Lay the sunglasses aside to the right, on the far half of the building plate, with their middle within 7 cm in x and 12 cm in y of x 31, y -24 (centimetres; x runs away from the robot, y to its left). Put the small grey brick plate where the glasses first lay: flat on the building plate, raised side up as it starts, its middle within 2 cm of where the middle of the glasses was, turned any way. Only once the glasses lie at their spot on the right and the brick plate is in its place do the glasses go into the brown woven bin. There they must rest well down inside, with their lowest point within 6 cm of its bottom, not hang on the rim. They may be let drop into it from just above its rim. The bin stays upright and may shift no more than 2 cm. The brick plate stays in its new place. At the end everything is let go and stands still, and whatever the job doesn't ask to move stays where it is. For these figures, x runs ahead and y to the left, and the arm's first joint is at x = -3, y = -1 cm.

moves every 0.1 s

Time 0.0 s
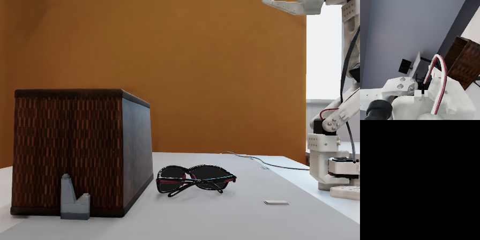C499 R533441383400503499503592538114

R496510499498500495489
R491521498496499490489
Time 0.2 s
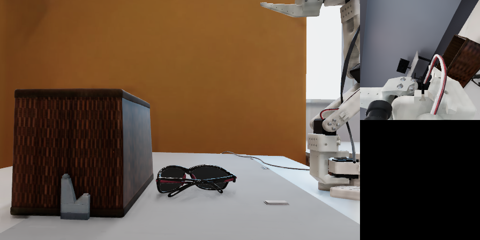C499 R532442383400507499506593537111

R489532498485500486480
R489538499475503484487
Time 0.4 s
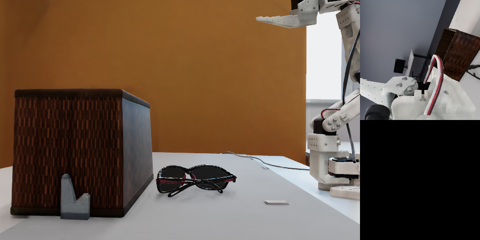C499 R529451383402519499519596522097

R489539499471505482480
R490538499468508482487
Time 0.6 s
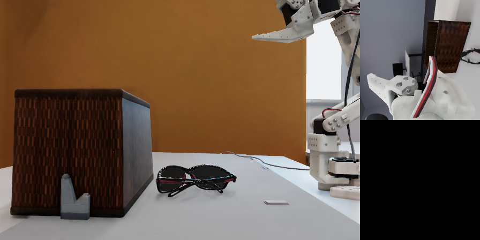C499 R527459384405532498532595497085

R490536499468510483480
R490536499468513483486
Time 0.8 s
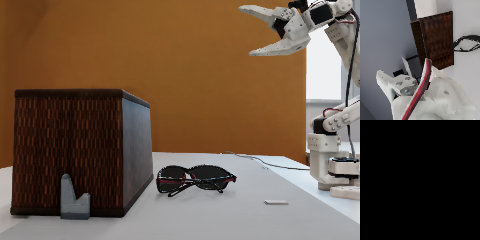C499 R525465384408540498540589477077

R490535499469515482480
R491535499471517481487
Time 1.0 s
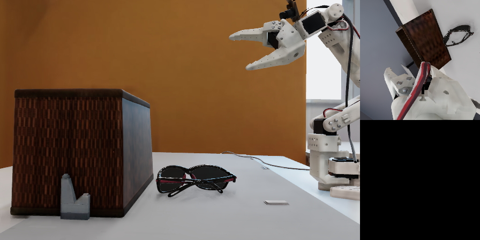C499 R523474384415552498545571446062

R490536499472519481481
R489538498474520480486
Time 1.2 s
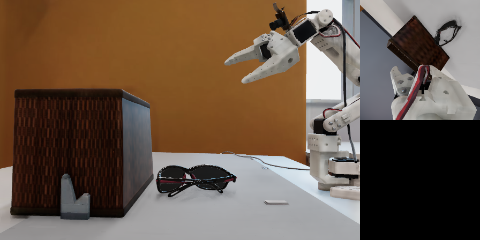C499 R521481384422562498543551425051

R490538499475523480485
R490537499476525479491
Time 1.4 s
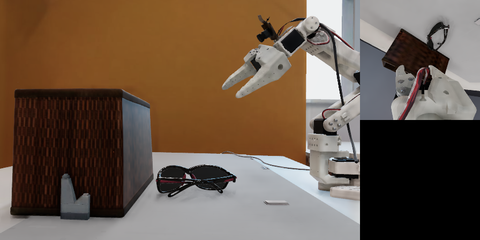C499 R519488385430572498533530410042

R490537499478527479495
R491538499480529480500
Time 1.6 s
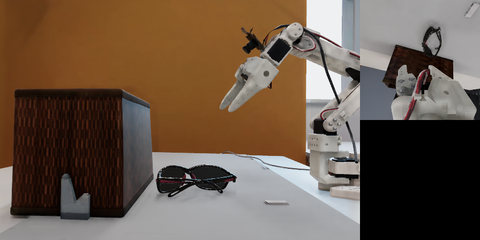C499 R517495385440580499515510402039

R492536500485525482500
R492534500489522483500
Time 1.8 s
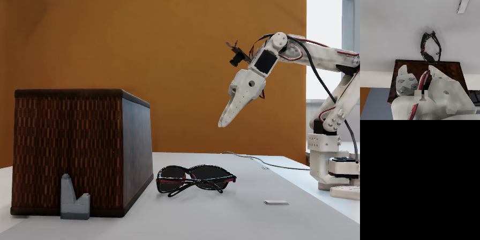C499 R516500385447585499502500400039

R492527500493515487500
R492522500497508491500
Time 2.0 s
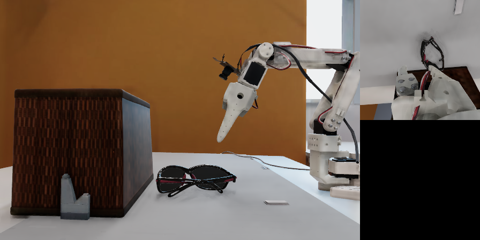C499 R515507385457591499489494401039

R495511500499503496500
R500504499500499498500
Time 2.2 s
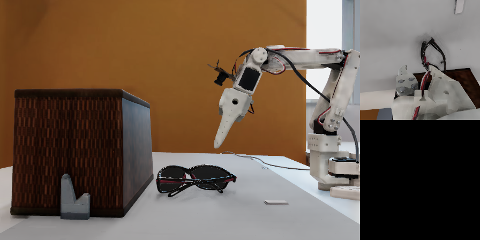C499 R514510385461592500486494401039

hold
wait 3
R497509499500500497500
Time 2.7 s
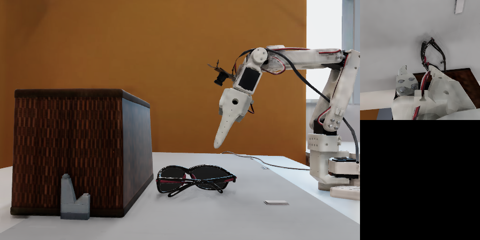C499 R513510385461592500486494401039

R494518499500500495500
R494522499500499495500
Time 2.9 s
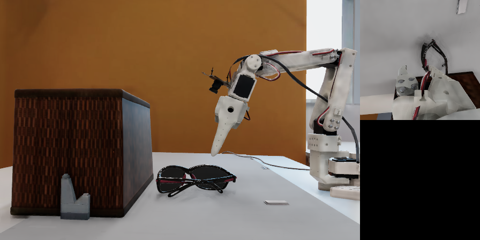C499 R512514385464593500486494401039

R495522499500499496500
R498518499500500496500
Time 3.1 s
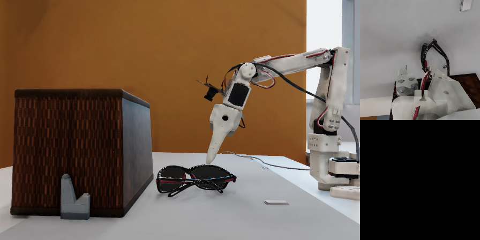C499 R510517385465594500486495401039

R500515499500500496500
R500511499
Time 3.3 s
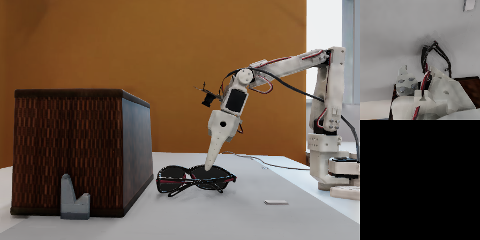C499 R510519385466594500486495401039

R501508499
R501504499500499499461
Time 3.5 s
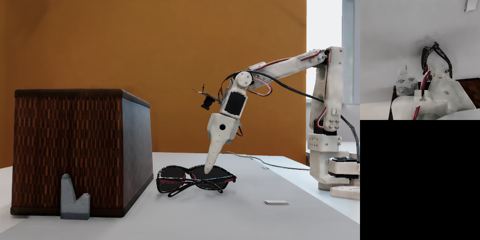C499 R510520385467594500486495401033

R501503499500499499461
R501503499500499499474
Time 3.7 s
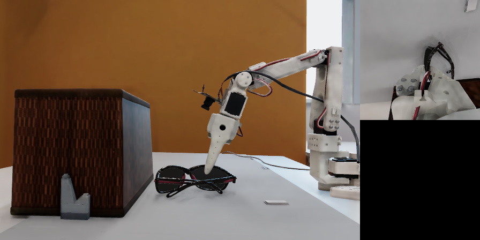C499 R510521385467594500486495401005

R501502499500499499494
hold
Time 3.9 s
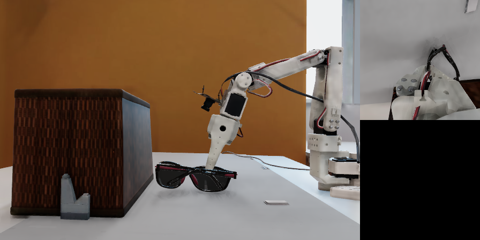C499 R510521385467594500486495401003

hold
hold
R504497499
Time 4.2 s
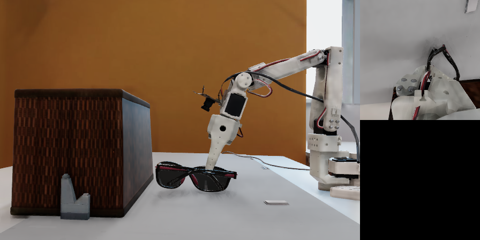C499 R510521385467595500486495401003

R506492500500500501498
R509486500
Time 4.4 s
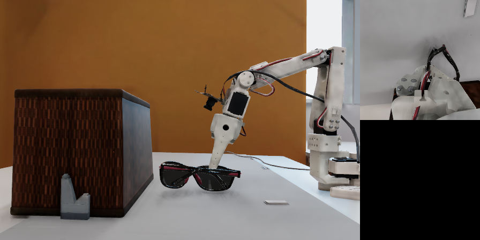C499 R512520385469595500486495401003

R510481500
R505488499
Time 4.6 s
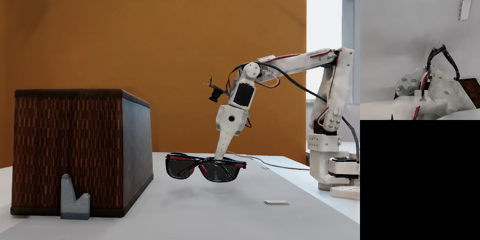C499 R514517385468595500486495401003

R500495499500500503498
hold
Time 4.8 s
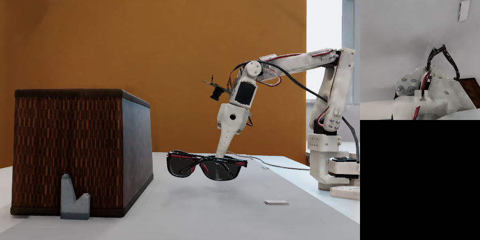C499 R514516385468595500486495401003

hold
R498498499
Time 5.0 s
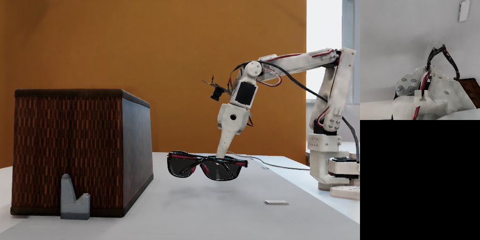C499 R514516385468595500486495401003

R499498499
R499499500
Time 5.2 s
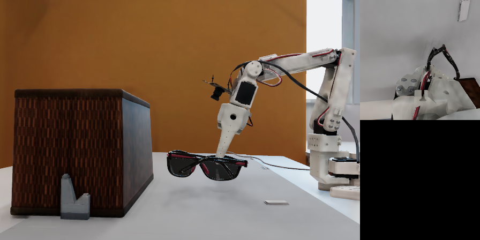C499 R514516385468595500486495401003

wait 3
R503496507501502501498
R506494515501505501498
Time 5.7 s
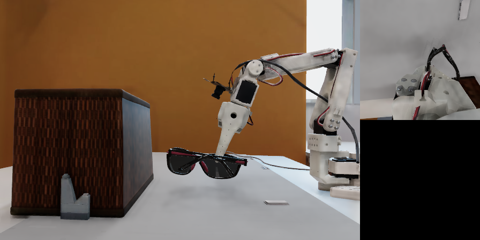C499 R515515386466594500485495401003

R502497531503510501498
R496501542504513501498
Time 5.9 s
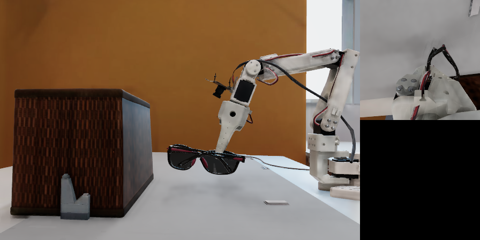C499 R515515393465594505478497403003

R497504547504514500498
R499505547504513500498
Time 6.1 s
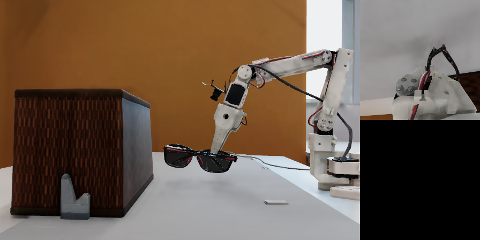C499 R515515403465593511469500405003

R501504550505513500498
R503503553505512499498
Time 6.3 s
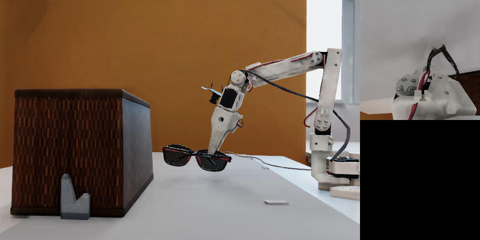C499 R515516413467593518461503408003

R495500554505508499498
R487498554505505498498
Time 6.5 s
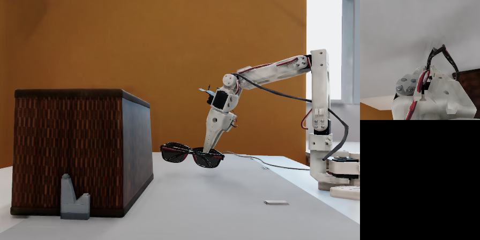C499 R513515424467592523457508410003

R484501542503501498498
R483505530502499498498
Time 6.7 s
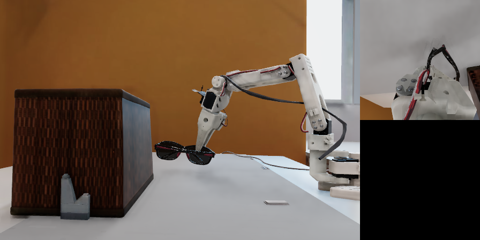C499 R509515432468591526457510410003

R487510519
R493513514499500498498
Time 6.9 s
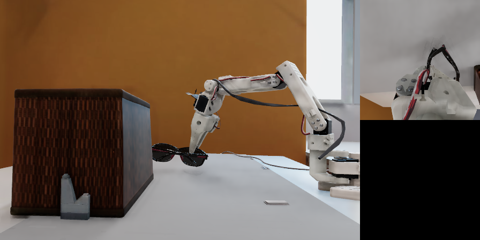C499 R506517436469591526457511410003

R497511507
R498508502499500499498
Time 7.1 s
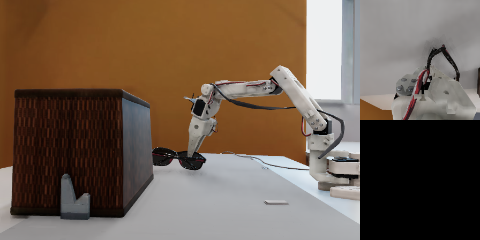C499 R506519437470592526458511410003

R500505500499499499524
R500503500499500499524
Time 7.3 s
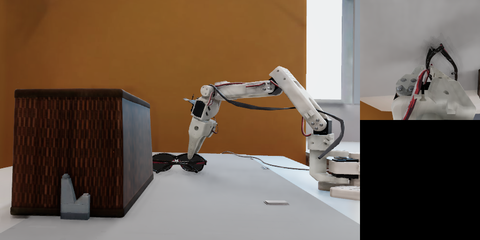C499 R506519437470592526458511410015

R500502501500500499518
R501503500499500499505
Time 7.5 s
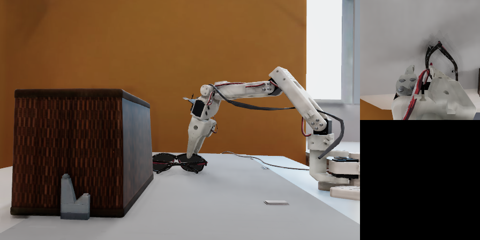C499 R505519437469592526458511410025

R502503500
R502503500
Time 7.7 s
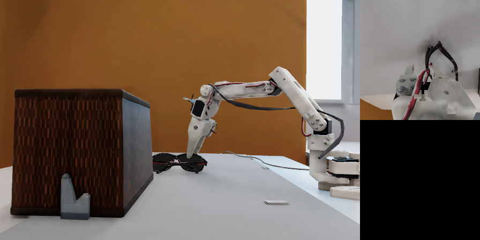C499 R505519437469592526458511410026

R502503499
R501503499
R501502500
R502502500
R502503500
R501502500
R501502500
R501502500
R502502500
R502503500
R502503500
R502502500
R501502499
R501502500
R502502500
R502503500
R502502500
R501502500
R501502500
R502503500
R502503500
R502503500
R502503500
R502502500
R501502499
R501502500
R503495493501495499500
R505487485502491499500
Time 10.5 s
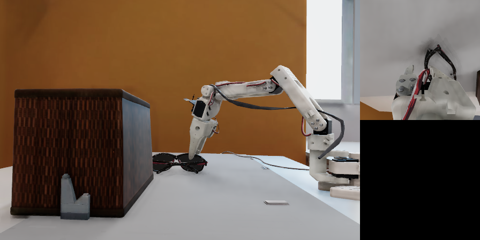C499 R507518435470592525461512409027

R504486469506476497500
R504491456508463494500
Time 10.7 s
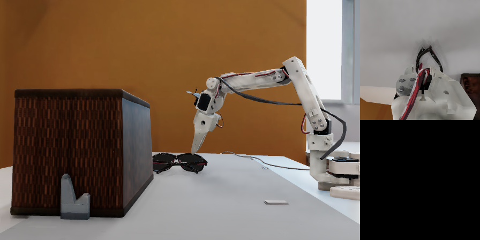C499 R507515428468592523483518403027

R508500448509455491500
R510503448511450491500
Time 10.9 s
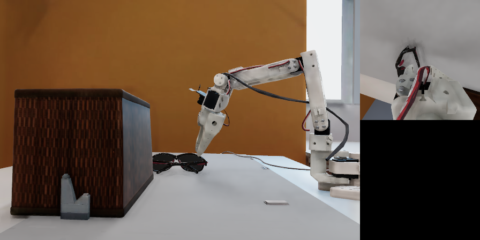C499 R508516417467592519518526405027

R512506450511449491505
R512505453511448493505
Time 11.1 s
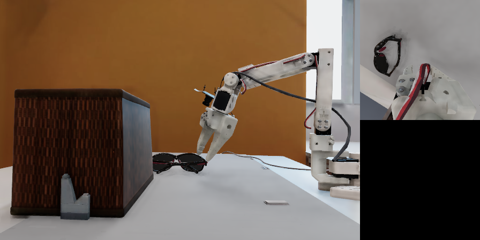C499 R510516409467593515546530416028

R514505456512448493505
R515504458511448494500
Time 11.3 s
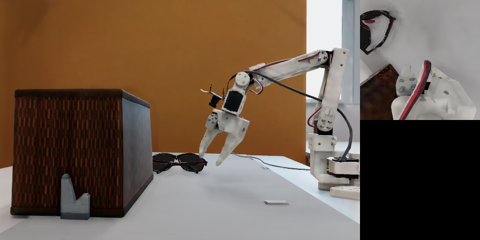C499 R513518398467594509581533452032

R517504461511449494500
R518503463511449495500
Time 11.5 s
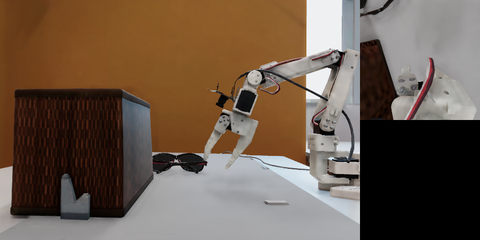C499 R516518390467594504594533490033

R520503466511449496500
R521502467511449496500
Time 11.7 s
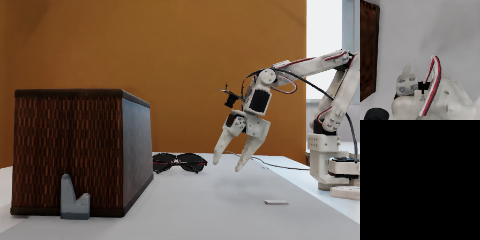C499 R520518382469595500591530529033

R522501469510449496505
R522500472510448497505
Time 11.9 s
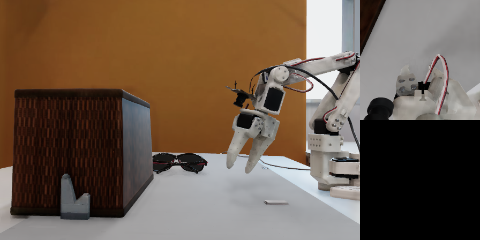C499 R523519377471596497579526556034

R522501474510448498500
R522501475509448498500
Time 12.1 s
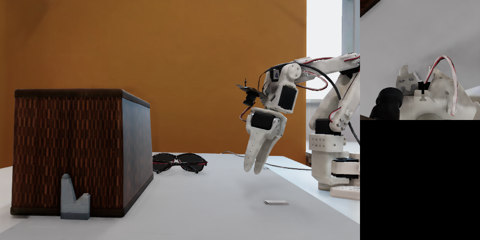C499 R528519370475597493543518589037

R519503479508456497500
R515505483507464497500
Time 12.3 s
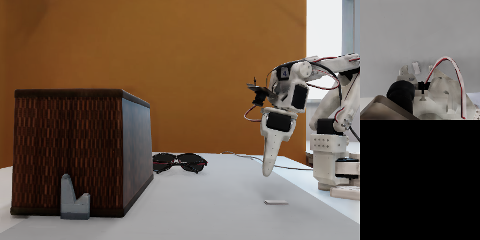C499 R531519366478597491520514597037

R509510487506474496500
R505514490505483495500
